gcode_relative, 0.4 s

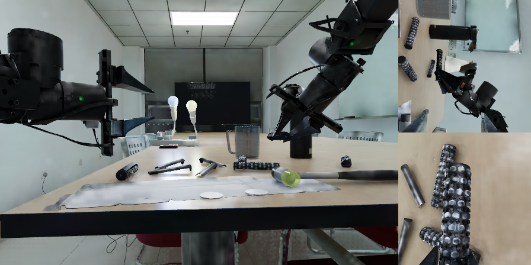R 530 -189 79, 51 48 -72, 3 -84 -54, 20. L 419 89 140, 68 -73 0, 1 1 100, 41. Camera -46 -13 97, 100 2 -2, 2 -100 -1

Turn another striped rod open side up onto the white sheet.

T1 G91 G1 X-21.8 Y33.7 Z10.0 A10.2 B0.8 C0.8 S0.0
T2 G91 G1 X4.7 Y-5.0 Z-0.2 A-0.6 B0.3 C-0.2 S42.0
